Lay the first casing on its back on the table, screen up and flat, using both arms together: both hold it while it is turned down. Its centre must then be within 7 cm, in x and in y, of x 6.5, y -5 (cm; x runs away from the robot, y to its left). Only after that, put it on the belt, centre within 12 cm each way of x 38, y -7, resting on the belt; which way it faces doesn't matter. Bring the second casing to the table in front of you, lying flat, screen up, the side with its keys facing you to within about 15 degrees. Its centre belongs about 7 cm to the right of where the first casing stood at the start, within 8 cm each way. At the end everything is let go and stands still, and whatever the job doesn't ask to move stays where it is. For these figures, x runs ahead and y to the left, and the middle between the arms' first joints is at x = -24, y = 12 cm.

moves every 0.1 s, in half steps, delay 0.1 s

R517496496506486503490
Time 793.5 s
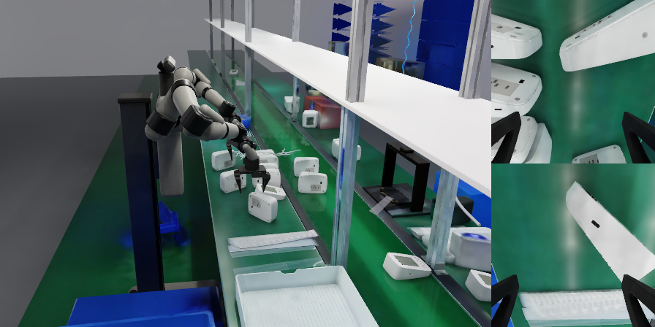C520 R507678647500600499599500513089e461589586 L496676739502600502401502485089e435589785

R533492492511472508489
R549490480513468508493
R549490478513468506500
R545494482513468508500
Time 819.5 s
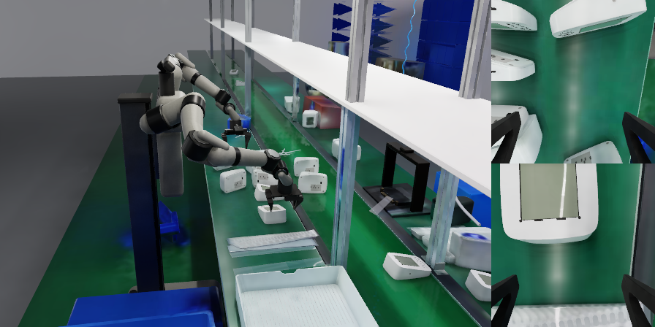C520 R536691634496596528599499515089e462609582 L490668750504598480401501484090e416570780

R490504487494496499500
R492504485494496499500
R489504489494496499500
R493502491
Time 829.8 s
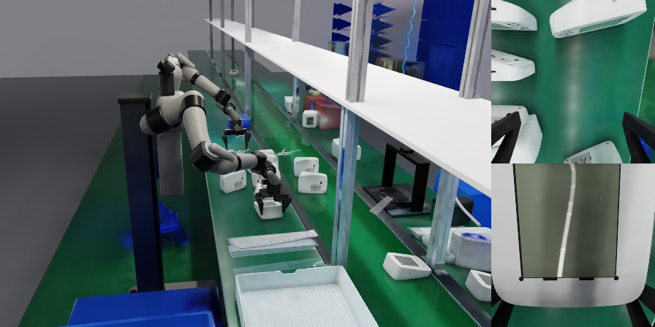C520 R528702649498600507597500523089e467620590 L490668750504598480401501484090e416570780

R501494496
R501494496
R501494496
R500494498
R502494498
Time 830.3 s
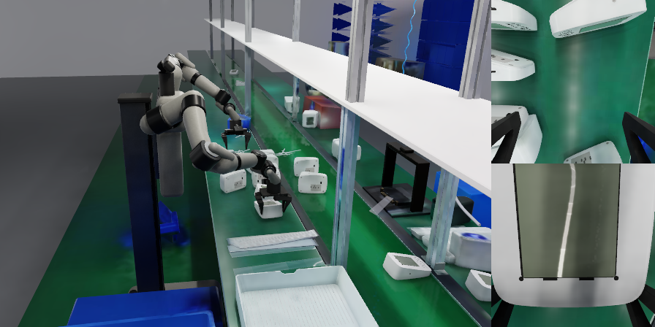C520 R528702649498600507597501522089e467620589 L490668750504598480401501484090e416570780

R504494499
R504496499
hold
hold
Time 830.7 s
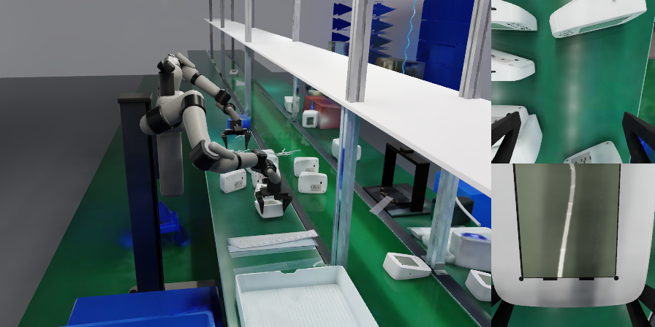C520 R528701649498600507598500522089e468620590 L490668750504598480401501484090e416570780

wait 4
R529496498500506500490
R559492498500510500490
R577488498500510498490
R575490510502510498490
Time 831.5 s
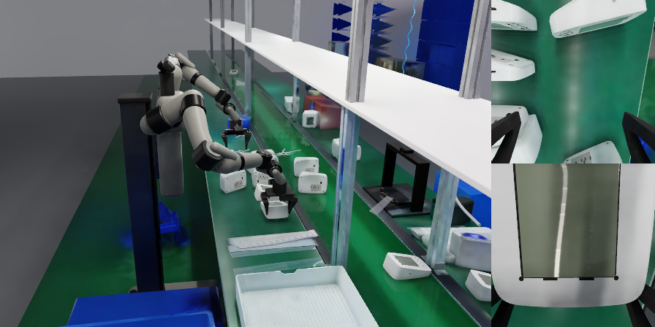C520 R537700646498600505599501515089e471621592 L490668750504598480401501484090e416570780

R573496512502510498490
R576498508500510498490
R576496508500510498490
R579496510500512498490
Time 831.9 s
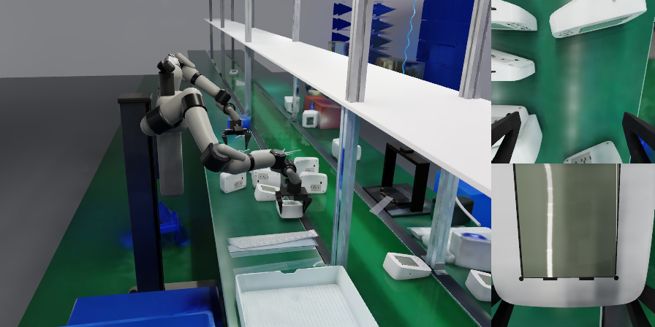C520 R553700645498600506600502505089e478625601 L490668750504598480401501484090e416570780

R577496512502512498490
R577496514502510498490
R577496512500510498490
R577494514500510498490
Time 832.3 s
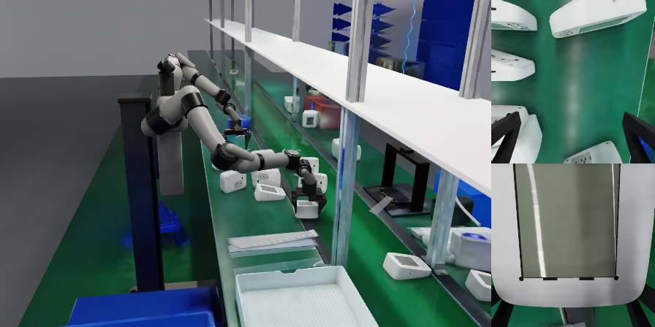C520 R566700644499600506600502496089e485626611 L490668750504598480401501484090e416570780

R568502517500508498490
R556508519500506498490
R544510520502504498490
R536508517
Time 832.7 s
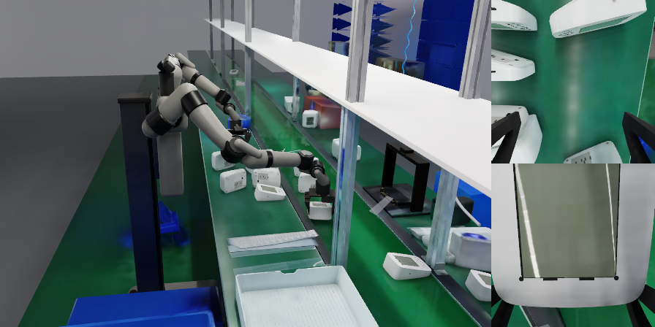C520 R577702644499600506599502489089e492624625 L490668750504598480401501484090e416570780

R532504514501500496490
R524500515
R512506520
R506510519
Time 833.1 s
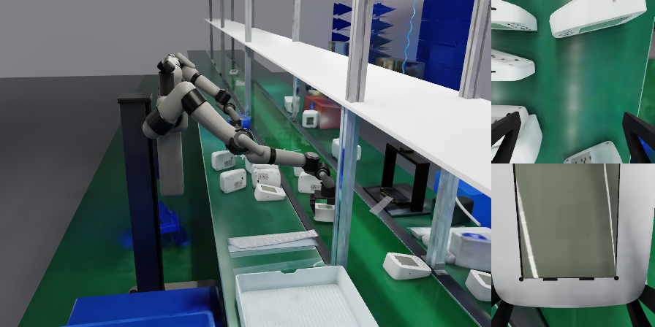C520 R581703644500600507599501487089e495622634 L490668750504598480401501484090e416570780

R502510512
R499514508
R497514506
R497512506498498500514
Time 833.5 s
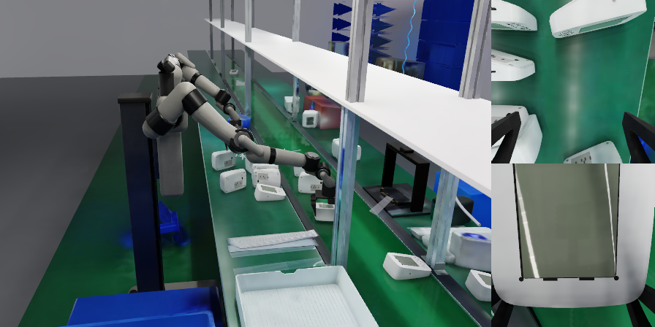C520 R582704645501600507599500487089e496622637 L490668750504598480401501484090e416570780

R497508506
R500504502
R499502496
R499502494
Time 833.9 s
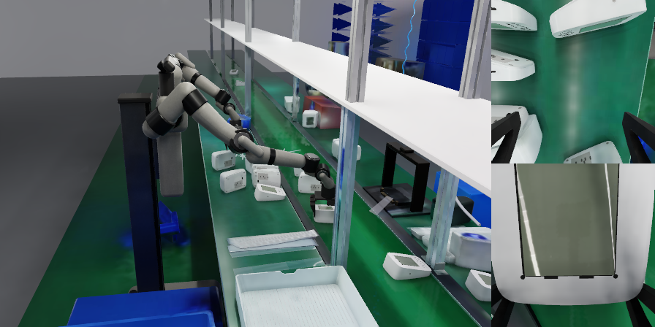C520 R581705646500600507599501488089e495622637 L490668750504598480401501484090e416570780

R501502494
R501504496
R498504500
R498506502
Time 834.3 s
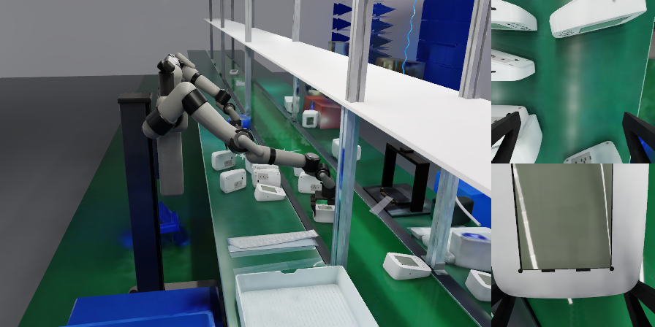C520 R582704645500600507599501488089e496622636 L490668750504598480401501484090e416570780

R500504500
R500504498
R498504502
R498504502
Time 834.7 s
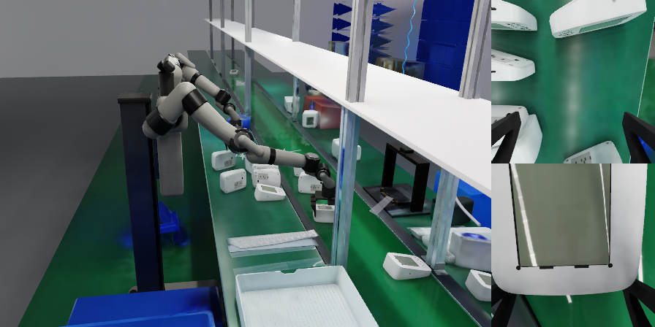C520 R582704644501600506599500488089e496622636 L490668750504598480401501484090e416570780

hold
hold
hold
R498462488502498500500
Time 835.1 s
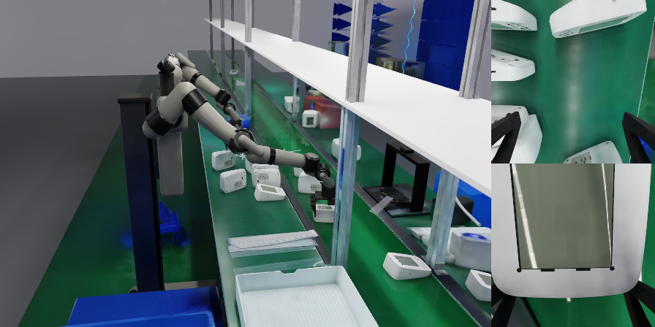C520 R582704645501600506599500489089e495621634 L490668750504598480401501484090e416570780

R497422473500494500500
R487412474496482497500
R479422489493472495500
R451466522494464501500
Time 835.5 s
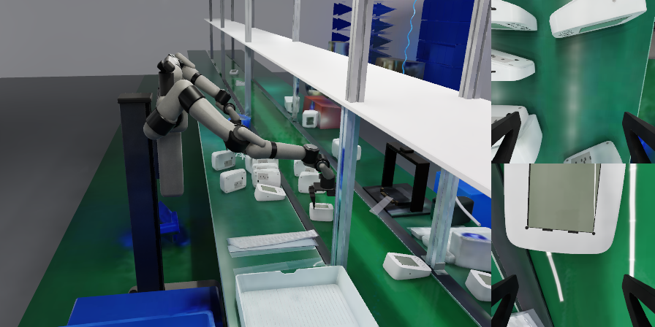C520 R579691645501600506600498503089e493615623 L490668750504598480401501484090e416570780

R437492534496462503500
R461496517498478502500
R462500511498478502500
R453502520496472499500
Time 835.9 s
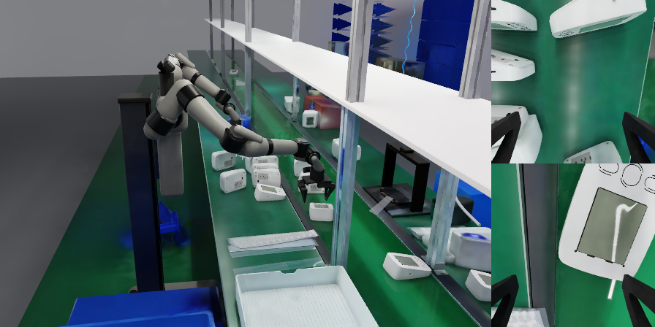C520 R568690652499600503597500525089e489613614 L490668750504598480401501484090e416570780

R460502525498476500500
R464498528498476500500
R455496532498468500500
R463498523498476500500
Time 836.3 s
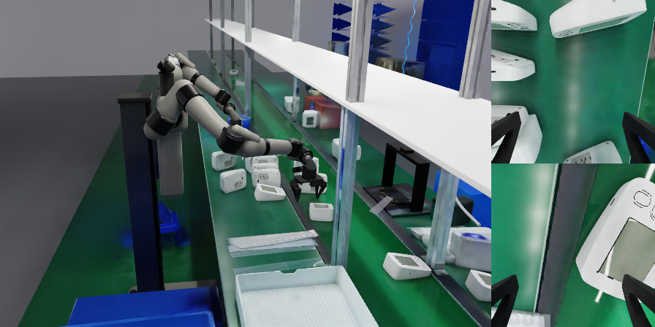C520 R560691659498600503591501542089e487612611 L490668750504598480401501484090e416570780

R467496524498476498500
R460494527497470496500
R467496524496476497500
R466496526496476497500
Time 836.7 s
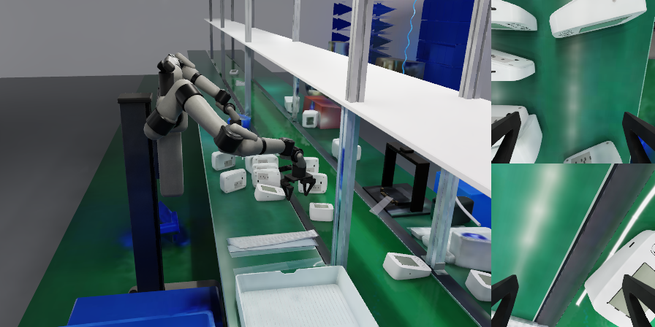C520 R551691665498600501581501558089e486610608 L490668750504598480401501484090e416570780

R460494531497468496500
R466496528498474498500
R469498524498476498500
R462496527497470496500
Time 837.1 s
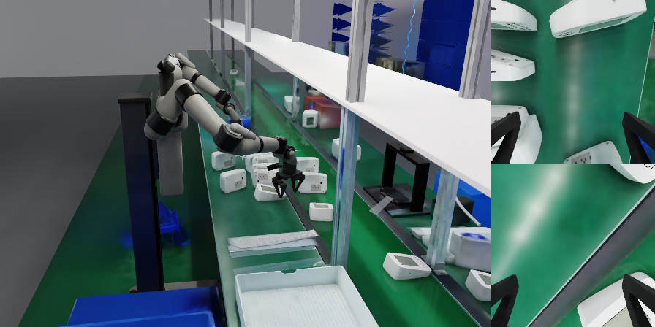C520 R545691670498600501571501570089e485610607 L490668750504598480401501484090e416570780

R466496526497474496500
R466496528499474496500
R462494531497468496500
R464496528498476498500
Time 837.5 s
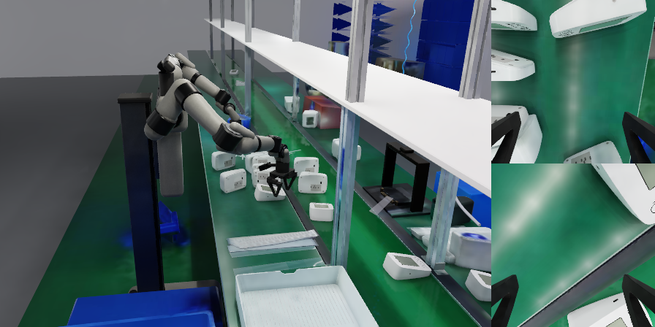C520 R536691676500600499555501583089e485609607 L490668750504598480401501484090e416570780

R466498528498476498500
R459496533497468496500
R464496530499474496500
R463496535501474496500
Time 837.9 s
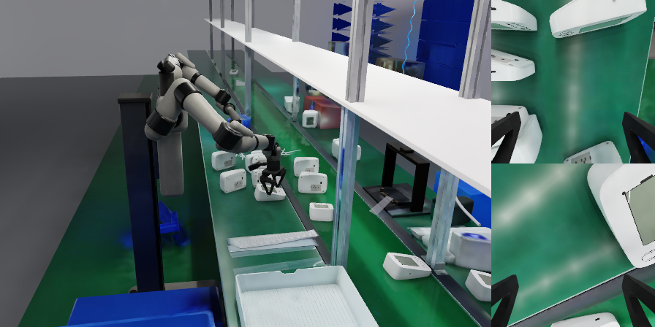C520 R527691682501600499540501592089e485608608 L490668750504598480401501484090e416570780

R461496537499468494500
R464498528498474498500
R463496535500474498500
R461494537499468496500
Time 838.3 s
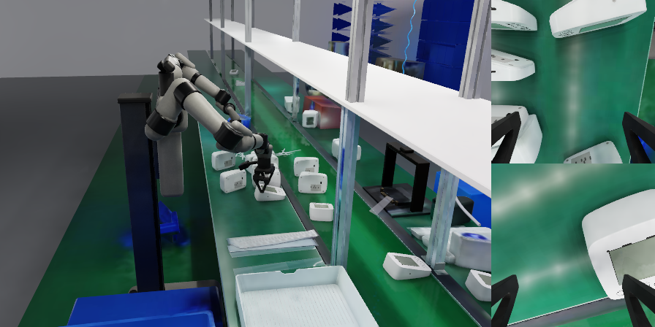C520 R520691688503600499522501598089e486608610 L490668750504598480401501484090e416570780

R466496530499474496500
R463496533501476496500
R470496528499474496500
R464500528498474498500
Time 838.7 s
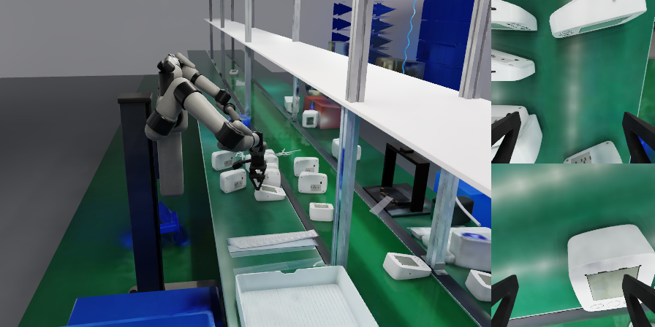C520 R513691693505600499507500600089e487609612 L490668750504598480401501484090e416570780

R470500528501480496500
R477502519499484496500e506494515
R482504516498488498500e506494515
R488500517500490498500
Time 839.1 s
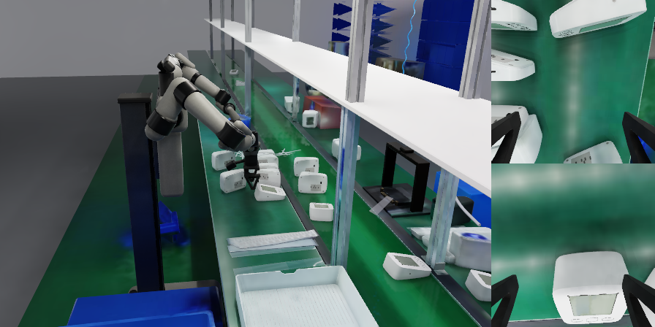C520 R507692698505600500495501600089e488609614 L490668750504598480401501484090e416570780

R494502511500492498500
R495504507499494496500
R493504507498494498500
R493502507500494498500
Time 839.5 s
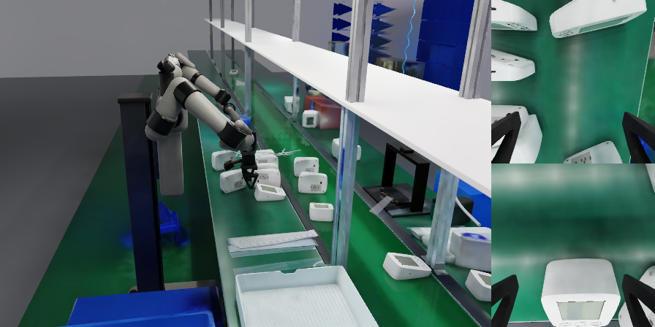C520 R505692700506600500491500600089e488609616 L490668750504598480401501484090e416570780

R495502507
R493504505500494498500
R495502505
hold
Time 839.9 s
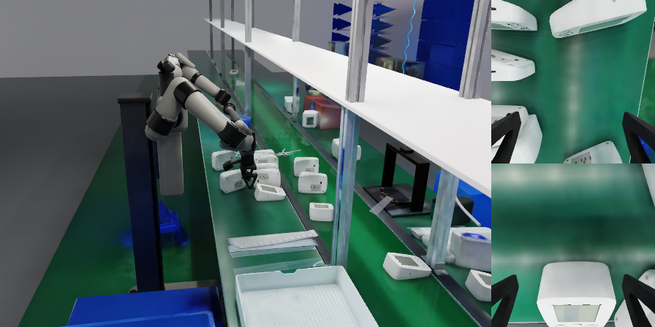C520 R504692701506600501489500599089e489610616 L490668750504598480401500484090e416570780

hold
hold
hold
hold
hold
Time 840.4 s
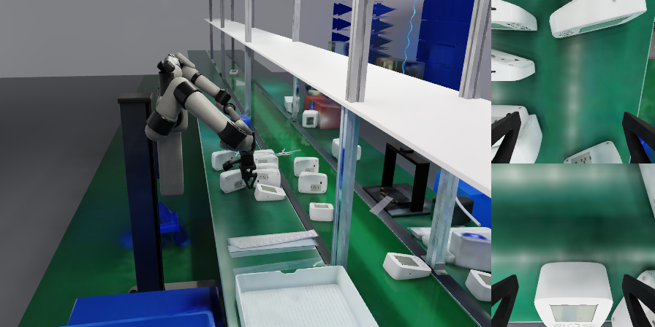C520 R504692701507600501488500599089e489608617 L490668750504598480401500484090e416570780

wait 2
Re507472511
Re511446524
R506494501e512430534
R514490504e509428538
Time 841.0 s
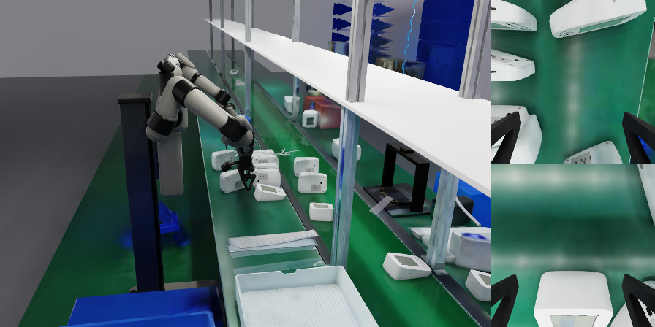C520 R504693701506600501487500599089e490603620 L490668750504598480401500484090e416570780

R504498499e506426545
R499504494e503424551
R509500495e501420557
R513496496e496420562
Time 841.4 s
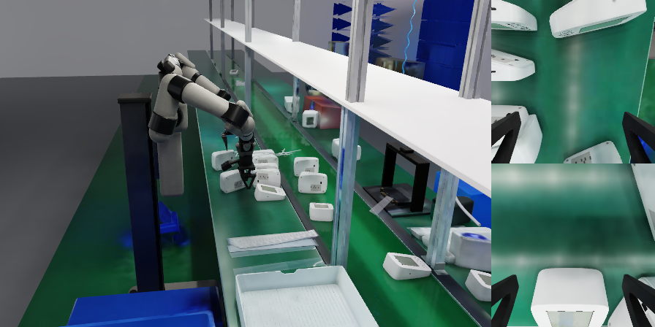C520 R503693702506600501487499599089e491593626 L490668750504598480401500484090e416570780

R509500491e492430558
R509500491
R509500493
R505502493
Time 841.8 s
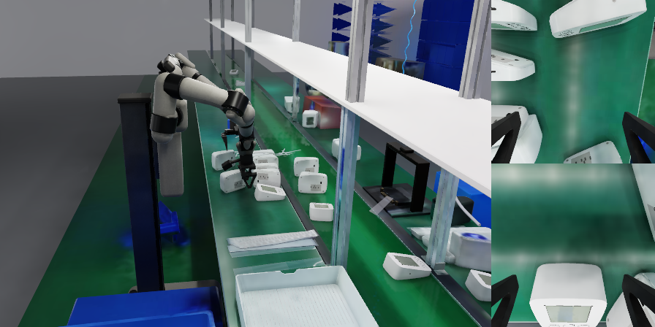C520 R504692702507600501487500599089e491585632 L490668750504598480401500484090e416570780

R501502494
R503500496
hold
hold
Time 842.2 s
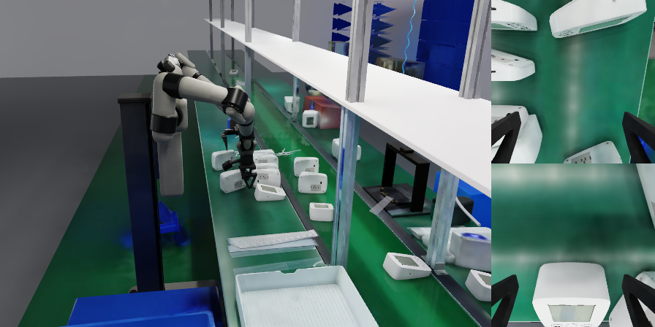C520 R504692701507600501488500599089e490583634 L490668750504598480401500484090e416570780

hold
hold
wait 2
R503530504
R507558511
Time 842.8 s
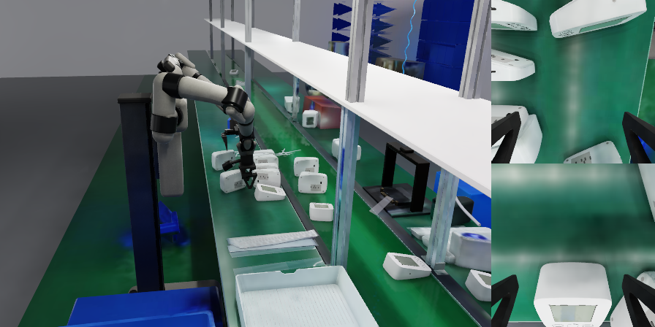C520 R506695701507600501488500599089e491586635 L490668750504598480401500484090e416570780

R511564511
R511554511500496502500
R517528512
R515510512
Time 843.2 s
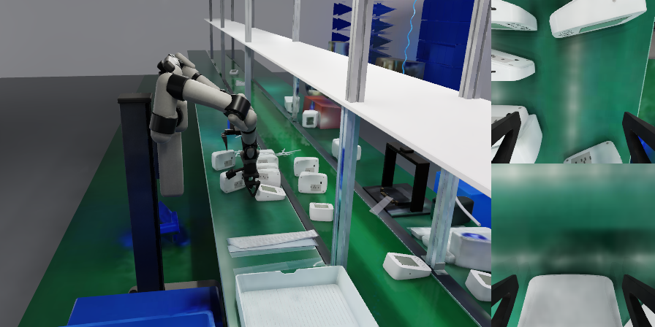C520 R509704702508600500489501599089e493592638 L490668750504598480401500484090e416570780

R511500506
R512500498
R511502489
R511502489
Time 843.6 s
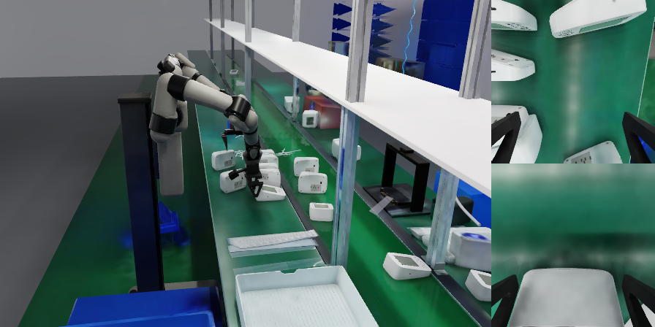C520 R511704703507600500487501599089e493592639 L490668750504598480401500484090e416570780

R511502491
R511502491
R508500501
R509500509
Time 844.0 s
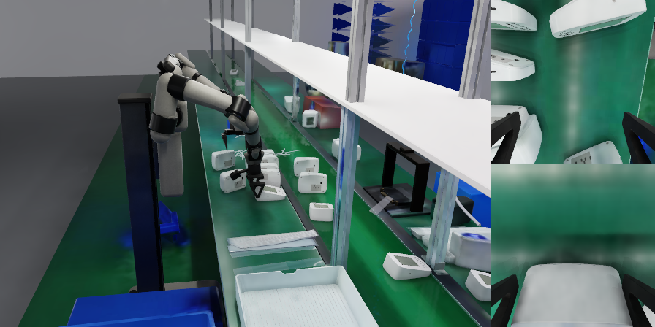C520 R513704702507600501487500599089e493593639 L490668750504598480401500484090e416570780

R511502511
R507504509
R503502508
R503500506
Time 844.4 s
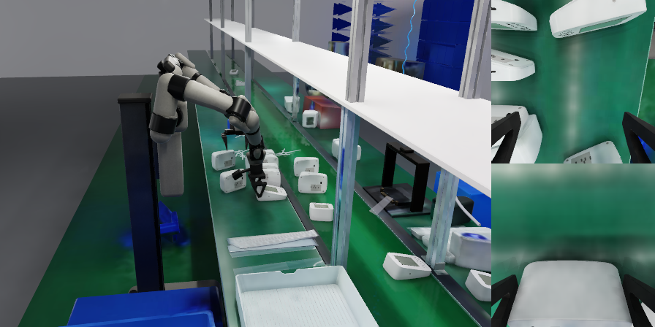C520 R515704703507600500488501599090e493593640 L490668750504598480401500484090e416570780

R504500503
R504502497
R507502495
R509502491
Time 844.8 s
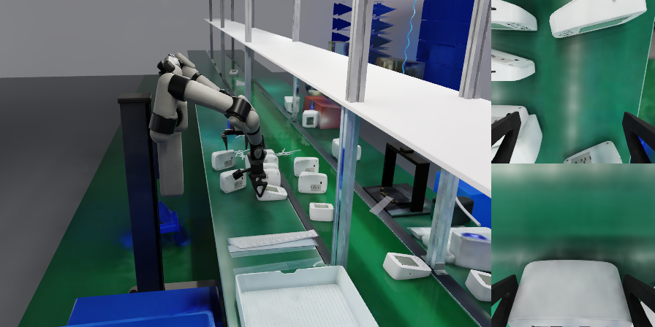C520 R515704703507600500487500599090e493593640 L490668750504598480401500484090e416570780

R511502495
R512502500
R510502499500498500491
R506502499500498500491
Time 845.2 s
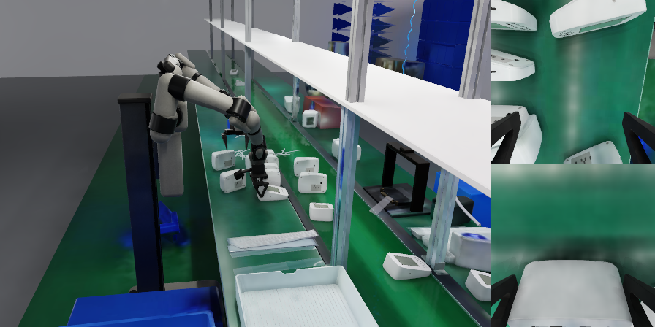C520 R517704703506600501487500599091e493594640 L490668750504598480401500484090e416570780

R502502500500500500491
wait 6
R500494500
R500488500
R497478490500510498490
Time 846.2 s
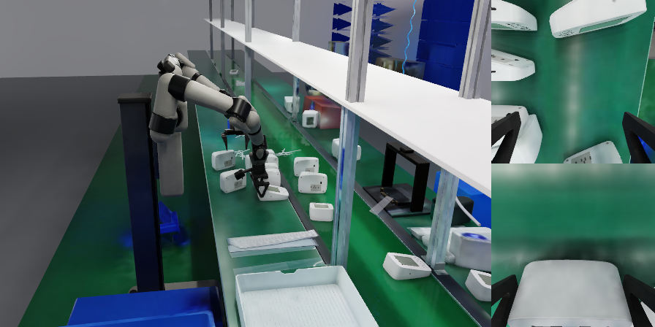C520 R517703703506600501487500599090e493593639 L490668750504598480401500484090e416570780

R494472481500520498490
R501478464498534500490
R502488456498540500490
R498494453498542500490
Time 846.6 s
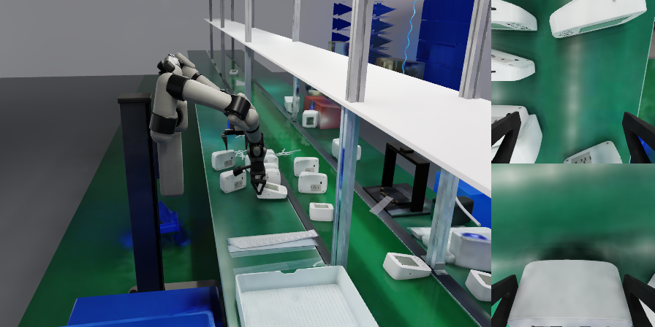C520 R516700699507600500507499600090e492591635 L490668750504598480401500484090e416570780

R493496459498540500490
R499496460498540500490
R501496462498540500490
R501498462498542500490
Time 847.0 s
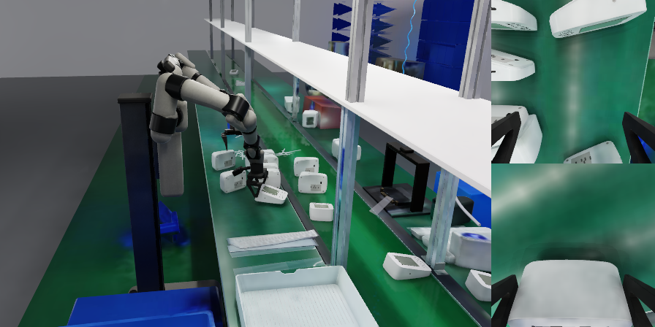C520 R515699692507600498534500594090e491590629 L490668750504598480401500484090e416570780

R499500464500542502490
R498500466500540502490
R502498466500540500490
R504498470502542500490
